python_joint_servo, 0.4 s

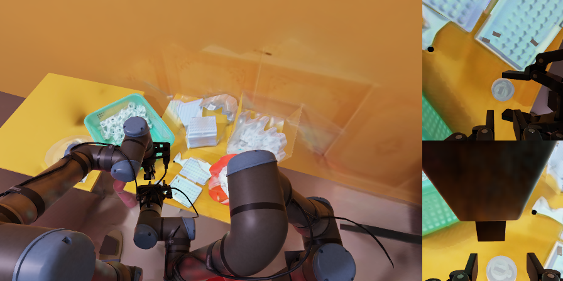R joints 0 -127 -112 -27 33 85, 363 182 37, 85 2 -53, 3 -100 0, 55. L joints -99 -90 -126 -56 91 79, 378 193 93, -5 0 -100, -100 -4 5, 23. Camera -92 -25 1046, 55 -2 -84, -4 -100 0
right.servo_j([-0.006, -2.219, -1.946, -0.463, 0.582, 1.476])
right.gripper.move(0.055)
left.servo_j([-1.728, -1.571, -2.203, -0.984, 1.589, 1.374])
left.gripper.move(0.023)

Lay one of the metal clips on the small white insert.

right.servo_j([0.008, -2.200, -1.962, -0.483, 0.583, 1.498])
right.gripper.move(0.054)
left.gripper.move(0.024)
